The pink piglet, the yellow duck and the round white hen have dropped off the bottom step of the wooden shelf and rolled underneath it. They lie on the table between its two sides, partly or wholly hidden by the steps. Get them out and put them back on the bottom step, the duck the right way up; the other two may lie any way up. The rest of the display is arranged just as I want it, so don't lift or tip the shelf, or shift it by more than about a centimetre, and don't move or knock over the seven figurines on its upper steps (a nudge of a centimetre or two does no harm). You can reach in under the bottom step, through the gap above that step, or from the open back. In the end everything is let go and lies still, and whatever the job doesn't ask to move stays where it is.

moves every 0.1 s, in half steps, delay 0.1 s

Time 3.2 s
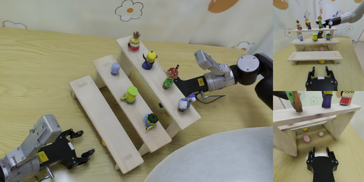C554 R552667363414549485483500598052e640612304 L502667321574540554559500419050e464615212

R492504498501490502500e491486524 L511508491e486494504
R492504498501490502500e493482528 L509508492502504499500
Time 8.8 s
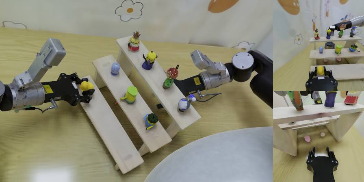C554 R551668363415548479476500597052e638610308 L499656358576539551556500417030e453621245

L499508514
L501506509
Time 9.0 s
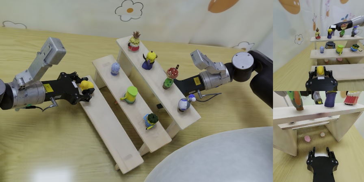C554 R551668363415548479476500597052e638610308 L499657359576539551556500417030e453621247

L500508504e491494505
L501512502e490494504
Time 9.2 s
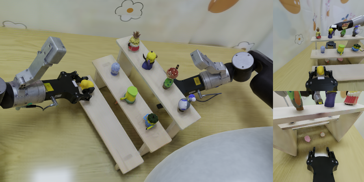C554 R551668363415548479476500597052e638610308 L500658360576539551556500417030e453621248

L496512500
L498506501
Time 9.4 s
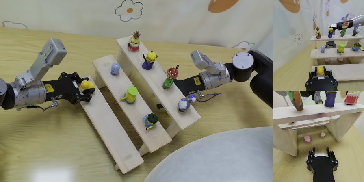C554 R551668363415548479476500597052e638610308 L500659360576539551556500417030e452621248

hold
L498500501500500500520
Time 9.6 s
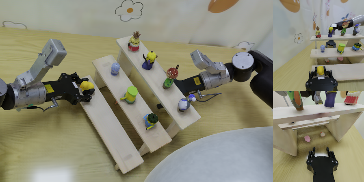C554 R551668363415548479476500597052e638610308 L500659360576539551556500417030e452621248

L498500501500500500520
L498500501500500500517
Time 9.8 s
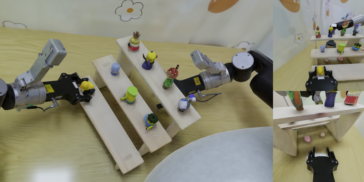C554 R551668363415548479476500597052e638610308 L500659360576539551556500417038e452621248

L498502501500500500505
hold
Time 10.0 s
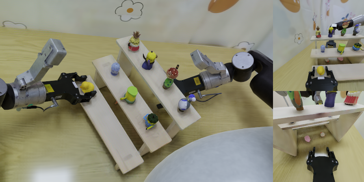C554 R551668363415548479476500597052e638610308 L500659360576539551556500417048e452621248

hold
hold
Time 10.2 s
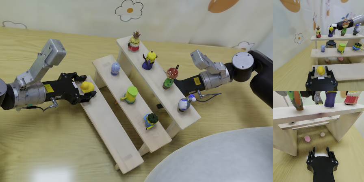C554 R551668363415548479476500597052e638610308 L499659360576539551556500417049e452621248

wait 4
L484488489
L468478478
L470468467496500509496
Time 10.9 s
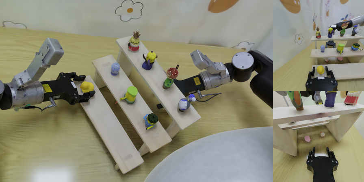C554 R551668363415548479476500597052e638610308 L498657359577539551555500417049e451620247

L483464461489500516500
L513464459486500523500
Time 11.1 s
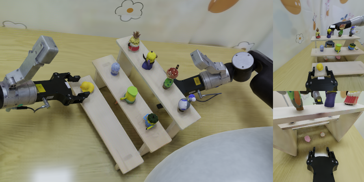C554 R551668363415548479476500597052e638610308 L495654355575543550556499417047e448618244

L538472458485500526500
L560490463489502521500
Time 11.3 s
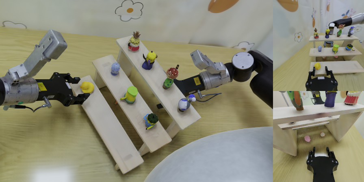C554 R551668363415548479476500597052e638610308 L496651351570553548556499417046e445615242

L568506470491502515500
L555508478494502509500
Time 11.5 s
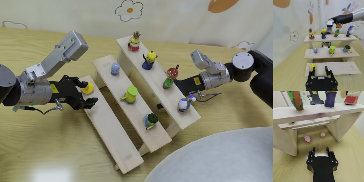C554 R551668363415548479476500597052e638610308 L502651348566560545556500417046e445615241

L552512496499502506500
L549522507497500507500
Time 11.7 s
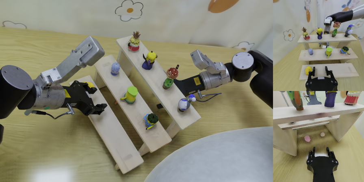C554 R551668363415548479476500597052e638610308 L507653346565563543556500417046e446616242

L541514505
L526512512499500503500
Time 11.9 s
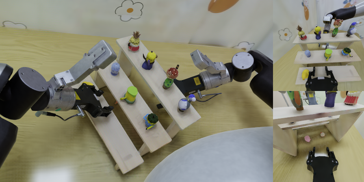C554 R551668363415548479476500597052e638610308 L512655347564565542556500417046e448617244

L518520517
L520516518498500501500
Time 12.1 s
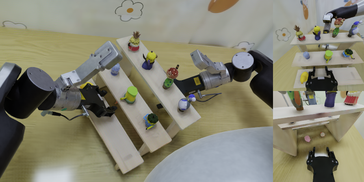C554 R551668363415548479476500597052e638610308 L514656348563565542556500417046e449618245

L515514517
L509508511499500503500
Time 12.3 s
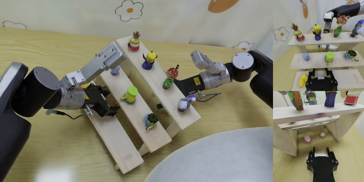C554 R551668363415548479476500597052e638610308 L516658349563566541556500417046e450619247

L505506509
L505506511498500504500
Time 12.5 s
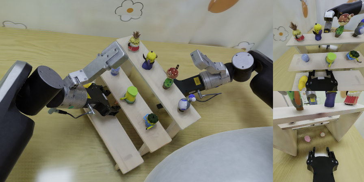C554 R551668363415548479476500597052e638610308 L517659350562567541555500417046e451620249

L504508514
L506506513498500504500
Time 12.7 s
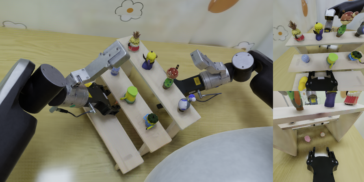C554 R551668363415548479476500597052e638610308 L517660351561568540555500417046e451620251

L505508511496500505500
L505504509
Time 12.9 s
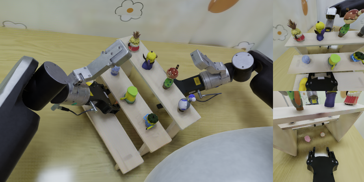C554 R551668363415548479476500597052e638610308 L517661352560570540555500417046e451620252

L503500505
hold
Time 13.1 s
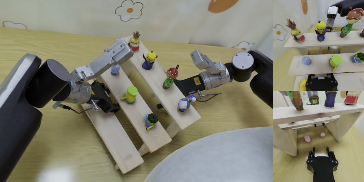C554 R551668363415548479476500597052e638610308 L518661353560570539555499417046e452620254

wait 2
L508512509
L514524519
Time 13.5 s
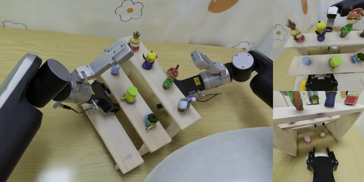C554 R551668363415548479476500597052e638610308 L518662353560570539555499417046e452620254

L521530527
L523534530
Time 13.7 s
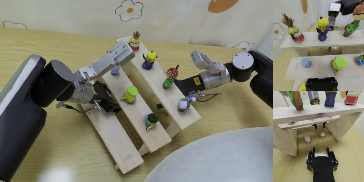C554 R551668363415548479476500597052e638610308 L520665356559570539555499417046e454621256

L526532527
L527528521
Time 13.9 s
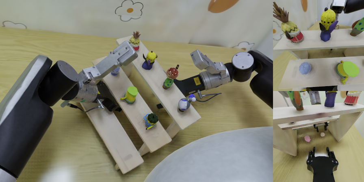C554 R551668363415548479476500597052e638610308 L522668358559570539555499417046e456622259

L521522515
L519518512
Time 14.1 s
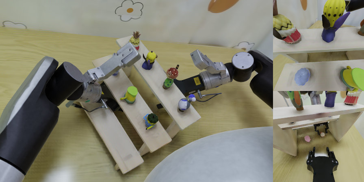C554 R551668363415548479476500597052e638610308 L524671360560570539555499417046e459623261

L510510508
L504502502
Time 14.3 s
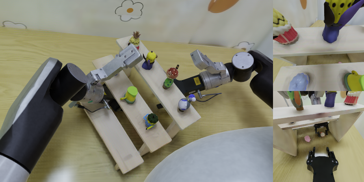C554 R551668363415548479476500597052e638610308 L526673361560570539555499417046e460624262

L498500501503498501460
L498500501503498501460
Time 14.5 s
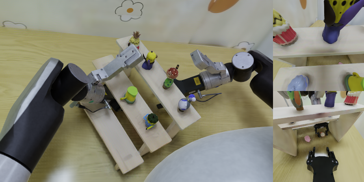C554 R551668363415548479476500597052e638610308 L526673361559570539556499417040e460624262

L502498499500500500466
L500498500500500500474
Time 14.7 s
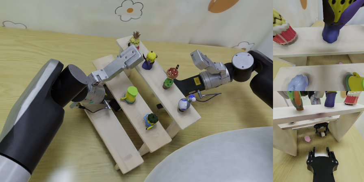C554 R551668363415548479476500597052e638610308 L526673361559570540556500417026e460624261

L500498500500500500474
L500498500500500500474
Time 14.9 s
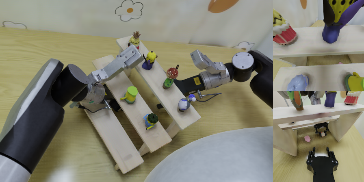C554 R551668363415548479476500597052e638610308 L526673361559570540556500417026e460624261

L492488495
L481478488
L474474485
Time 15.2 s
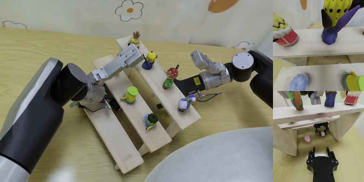C554 R551668363415548479476500597052e638610308 L525671361559570540556500417026e459624261

L476476484
L485486491
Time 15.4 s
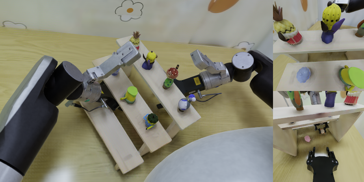C554 R551668363415548479476500597052e638610308 L523668359559570540556500417026e457623259

L492498495
L498502497
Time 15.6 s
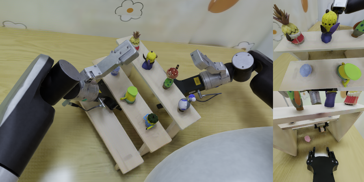C554 R551668363415548479476500597052e638610308 L522667359559570540556500417026e456622259

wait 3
L501494497505500492490
L501488494509500485490
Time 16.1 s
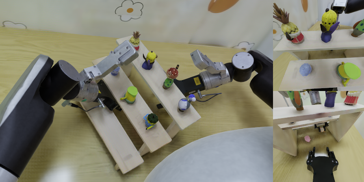C554 R551668363415548479476500597052e638610308 L522667359560569540556500417026e456623258

L498488492515500479490
L498486492517500473490
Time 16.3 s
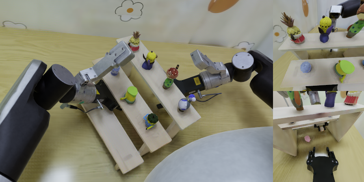C554 R551668363415548479476500597052e638610308 L522665358565563543555500417026e456623255

L492486491517498473490
L490480492515498474490
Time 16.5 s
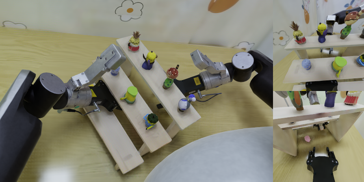C554 R551668363415548479476500597052e638610308 L522662358571552547555501416026e457623250

L484480486510498482490
L479480480505498490490
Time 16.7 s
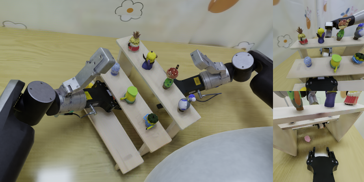C554 R551668363415548479476500597052e638610308 L521660357575544550555500417026e457623247

L474482473498500501490
L472488470493500511490
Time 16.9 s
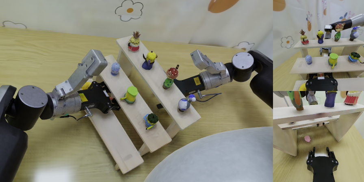C554 R551668363415548479476500597052e638610308 L519658354576541551556500417026e456623244

L474494469488500519490
L477500470486500523490
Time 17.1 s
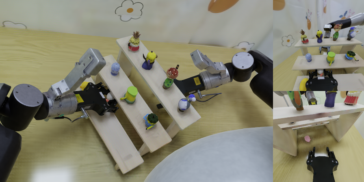C554 R551668363415548479476500597052e638610308 L516657351573547549556499417026e453621242

L485498483492500514490
L489500486492502514490
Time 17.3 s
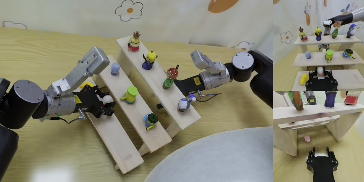C554 R551668363415548479476500597051e638610308 L514657349570554547556500417026e451619241

L485506483488500519490
L487498487490500518490
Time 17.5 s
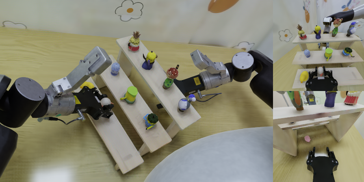C554 R551668363415548479476500597052e638610308 L513657347566560545556499417026e449618241

L491500489492502514490
L491504494495502510490
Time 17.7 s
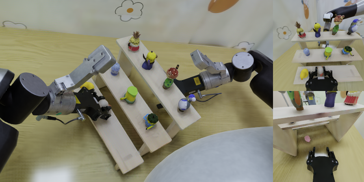C554 R551668363415548479476500597052e638610308 L511658345563566542556499417026e447617242

L490506495495500508490
L492504495497500507490
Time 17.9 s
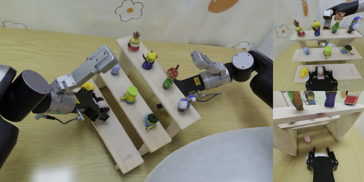C554 R551668363415548479476500597052e638610308 L510658344560569540556499417026e446616243

L496506498
L500508500
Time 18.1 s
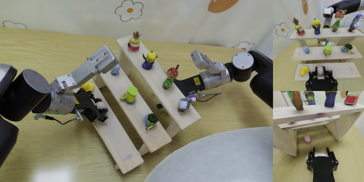C554 R551668363415548479476500597051e638610308 L510659344559570540556500417026e446616243

L500508500
L500506500
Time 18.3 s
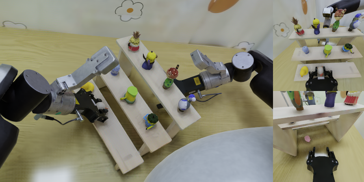C554 R551668363415548479476500597052e638610308 L510659344559570540556500417026e446616243

L500504500500500500520
L500504500500500500520
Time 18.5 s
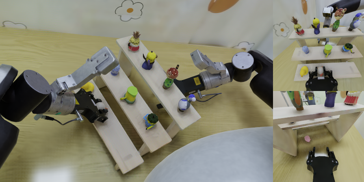C554 R551668363415548479476500597052e638610308 L510659344559570540556500417027e446616243

L500504500500500500517
hold
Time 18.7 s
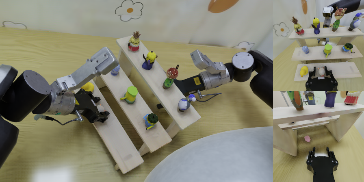C554 R551668363415548479476500597052e638610308 L509659344559570540556500417043e446616243

hold
hold
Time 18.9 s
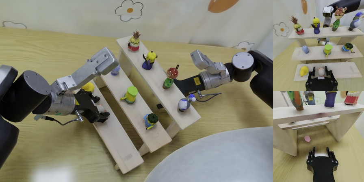C554 R551668363415548479476500597051e638610308 L510660344559570540556500417045e446616243

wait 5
L489484493
L479468485
L479458470505500492506
